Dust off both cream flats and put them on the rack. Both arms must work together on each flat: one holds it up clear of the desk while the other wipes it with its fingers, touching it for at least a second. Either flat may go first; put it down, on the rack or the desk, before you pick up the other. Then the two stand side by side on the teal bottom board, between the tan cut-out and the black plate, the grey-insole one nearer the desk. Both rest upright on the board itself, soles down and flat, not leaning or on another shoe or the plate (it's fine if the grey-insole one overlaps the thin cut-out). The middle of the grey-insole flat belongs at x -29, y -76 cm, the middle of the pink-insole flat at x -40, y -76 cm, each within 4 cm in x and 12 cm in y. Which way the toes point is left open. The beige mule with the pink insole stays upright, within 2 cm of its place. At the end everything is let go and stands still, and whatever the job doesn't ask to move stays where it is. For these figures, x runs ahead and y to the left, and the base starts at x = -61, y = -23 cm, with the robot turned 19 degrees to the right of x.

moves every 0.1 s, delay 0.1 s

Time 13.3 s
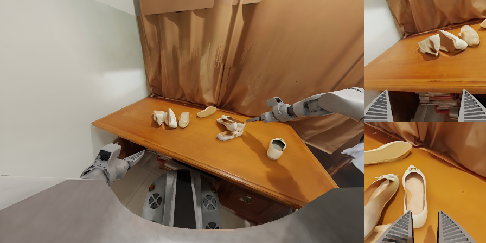C533 R631599405482568571597501524043e631550269 L440600336498539592596526491118e398541191 E500533

R499489507
hold
hold
hold
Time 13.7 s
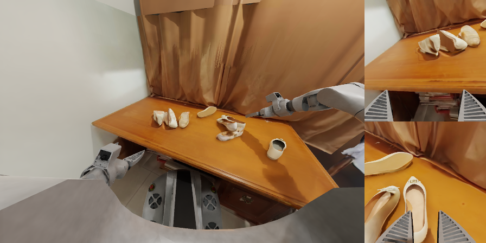C533 R630593411480565573597502525043e629550273 L440600336498539592596526491118e398541191 E500533

R497507510
R494514520
R489518532501500501500
R486518541
R485520540502499501500
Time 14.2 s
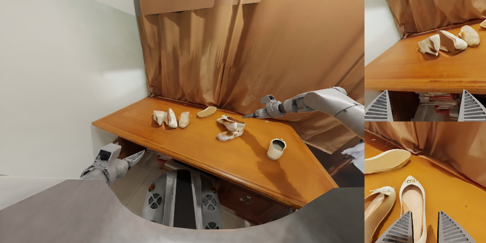C533 R628601419481566573597501524043e624553281 L440600336498539592596526491118e398541191 E500533

R485519537503499501500
R489522527
R491524520
R495524514
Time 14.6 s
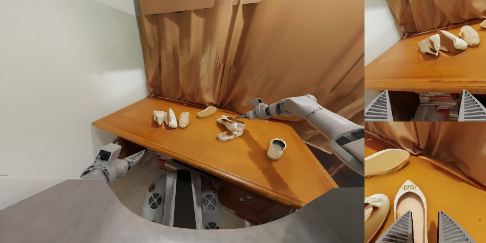C533 R624610432480564574597501524043e615557292 L440600336498539592596526491118e398541191 E500533

R495523511
R496522508
R496520507
R497512504
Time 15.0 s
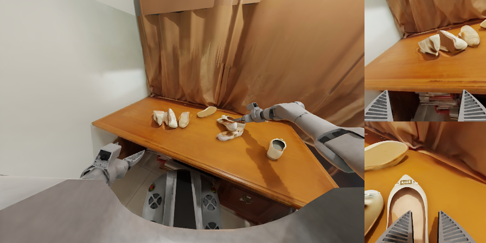C533 R623619436480564574597502524043e610559296 L440600336498539592596526491118e398541191 E500533

R498504502
hold
hold
hold
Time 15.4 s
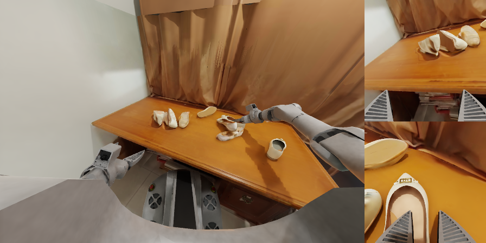C533 R623621437480564575597502524043e609560297 L440600336498539592596526491118e398541191 E500533

hold
hold
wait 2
R500500500500500500460 L511498507500502499460
R500500500500500500460 L523495515501504498460
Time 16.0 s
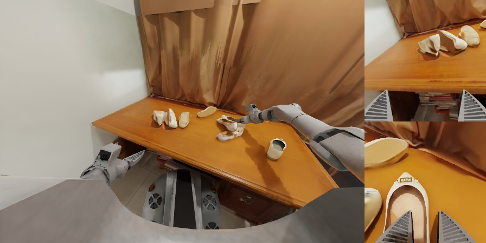C533 R623621437480564574597501525043e609560297 L440600336498539592596526491118e398541191 E500533

R500500500500500500477 L539490525502506496460
L548486532502507495460
L552481537503508496460
L552479540504509496460
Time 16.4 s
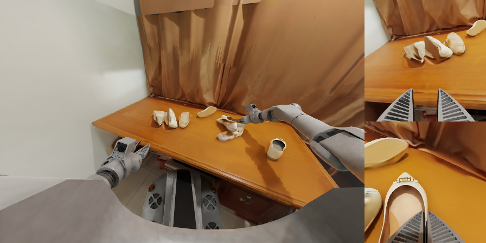C533 R623621437480564574597501525003e609560297 L456599344508540591597519483034e396557204 E500533

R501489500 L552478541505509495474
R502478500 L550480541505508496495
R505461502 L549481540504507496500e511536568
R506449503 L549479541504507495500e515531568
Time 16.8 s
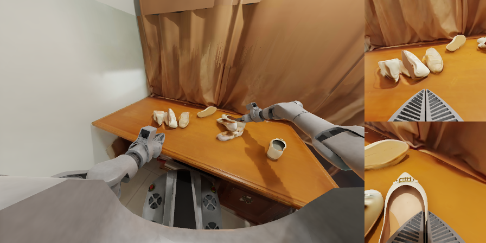C533 R623618436480565574597501525003e610559297 L476595356522536591595513472000e398574224 E500533

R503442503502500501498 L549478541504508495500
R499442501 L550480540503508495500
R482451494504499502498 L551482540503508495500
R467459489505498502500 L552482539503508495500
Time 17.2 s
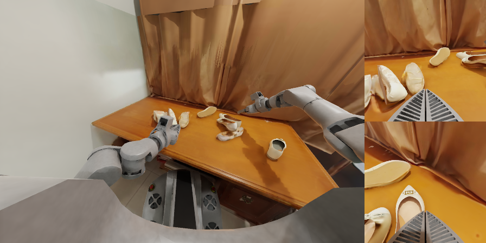C533 R622596436479563575597501526000e614552297 L500589372536531588592506460000e407585251 E500533

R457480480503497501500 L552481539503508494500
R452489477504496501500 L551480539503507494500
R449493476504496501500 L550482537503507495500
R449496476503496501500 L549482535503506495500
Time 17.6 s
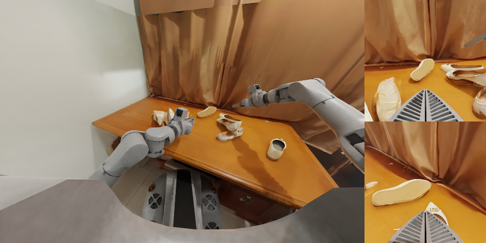C533 R606584432475556579595502530000e618555290 L520585384547527584587501451000e416588269 E500533

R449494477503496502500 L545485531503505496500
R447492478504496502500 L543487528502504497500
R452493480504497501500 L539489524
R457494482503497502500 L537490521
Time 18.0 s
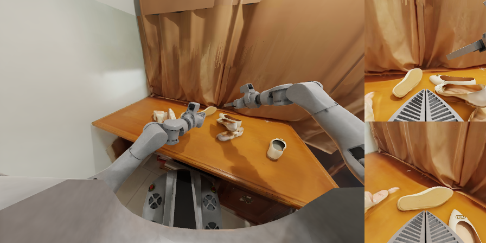C533 R583578423469550581594501535000e618562283 L540581396555522581583498444000e428586284 E500533

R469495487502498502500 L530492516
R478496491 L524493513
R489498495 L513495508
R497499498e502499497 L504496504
